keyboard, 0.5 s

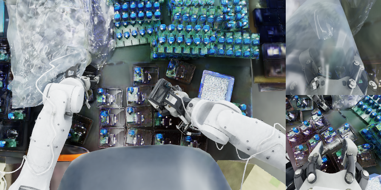R 39 880 167, -70 57 42, 52 0 86, 49. L -209 994 257, 7 87 49, 99 0 -14, 80. Camera 1010, 0 98 18, 100 0 0

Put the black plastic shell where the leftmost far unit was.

L> d29 r66 s29 e1 x41
